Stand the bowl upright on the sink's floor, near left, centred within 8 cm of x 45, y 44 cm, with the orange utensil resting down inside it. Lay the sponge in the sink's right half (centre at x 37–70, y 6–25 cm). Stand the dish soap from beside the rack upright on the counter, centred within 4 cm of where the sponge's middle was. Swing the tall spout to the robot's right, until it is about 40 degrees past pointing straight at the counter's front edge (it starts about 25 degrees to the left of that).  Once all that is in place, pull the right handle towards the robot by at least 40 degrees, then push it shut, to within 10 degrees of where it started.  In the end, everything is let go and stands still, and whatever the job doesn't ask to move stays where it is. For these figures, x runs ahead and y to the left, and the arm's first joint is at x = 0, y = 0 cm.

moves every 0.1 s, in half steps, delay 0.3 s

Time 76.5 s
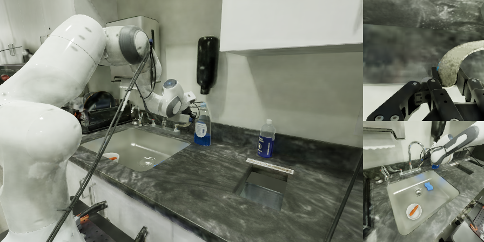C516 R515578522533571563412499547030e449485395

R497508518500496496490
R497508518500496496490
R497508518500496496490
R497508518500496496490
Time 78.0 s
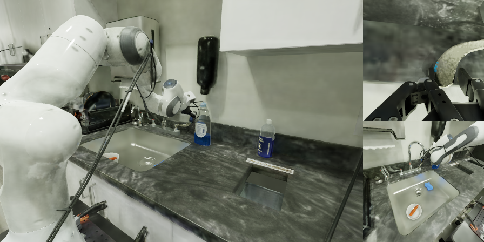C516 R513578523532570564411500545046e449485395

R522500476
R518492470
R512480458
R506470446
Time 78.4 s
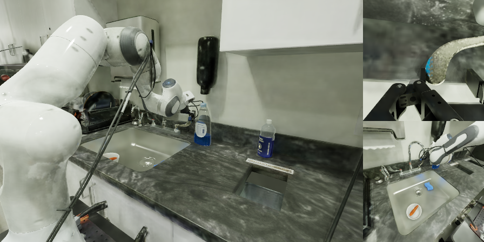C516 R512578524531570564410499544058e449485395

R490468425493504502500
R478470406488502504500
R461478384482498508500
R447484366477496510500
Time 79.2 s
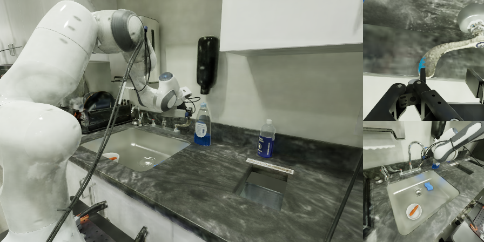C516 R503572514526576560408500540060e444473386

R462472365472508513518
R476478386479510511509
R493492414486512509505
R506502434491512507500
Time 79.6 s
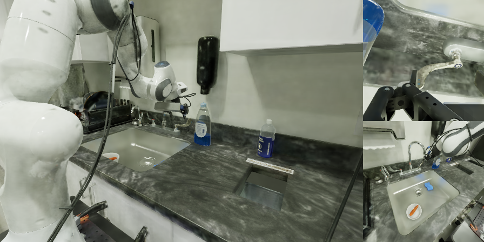C516 R495568501520585549407501537081e439464378

R513508449494512504500
R517510457497512503500
R517508462497512503500
R517506462497512503500
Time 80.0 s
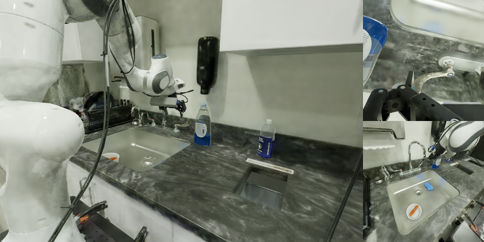C516 R491565493518588544407501536088e436459371

R518504464497512503500
R518504464499512504500
R518504464499512504500
R518504464499512504500
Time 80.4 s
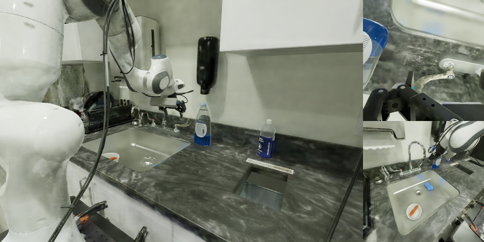C516 R490566493518589543407501536088e436459371

R518504464499512504500
R518504464499512504500
R518504464499512504500
R514502469499510504500
R506498479499508502500
R498498489
R495498496
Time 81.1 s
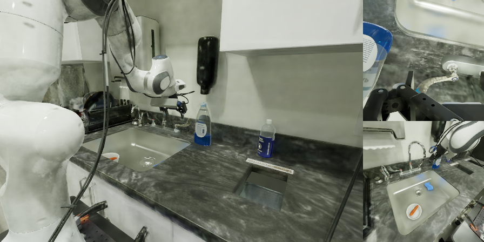C516 R492567490518589542408501539088e436459371

R496500499
hold
hold
hold
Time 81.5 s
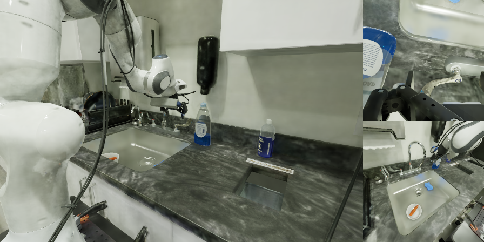C516 R493566488519589541409500541088e435458370

hold
hold
hold
hold
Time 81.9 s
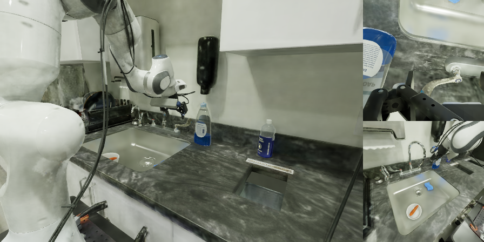C516 R493566488519589541409500541088e435458369

hold
hold
hold
hold
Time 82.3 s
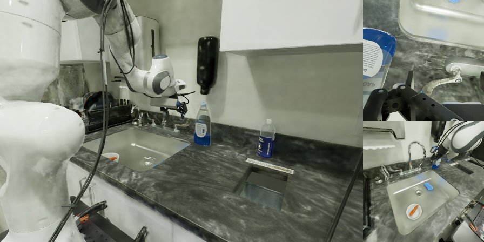C516 R493566488519589541409500541088e435458370

hold
hold
hold
hold
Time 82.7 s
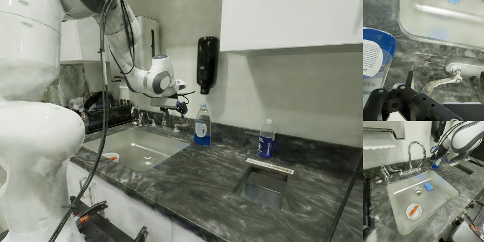C516 R493566488519589541409500541088e435458370

done
